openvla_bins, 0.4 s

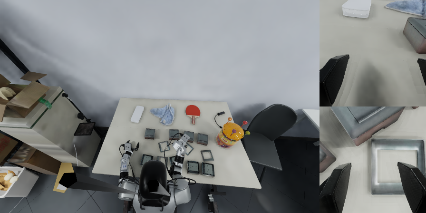R 199 312 1035, 44 19 88, 70 54 -47, 53. L -223 306 1058, 23 -59 77, 97 13 -19, 82. Camera 1033, 0 -65 -76

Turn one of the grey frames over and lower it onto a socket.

128 136 138 124 126 133 91 128 128 128 128 128 128 255
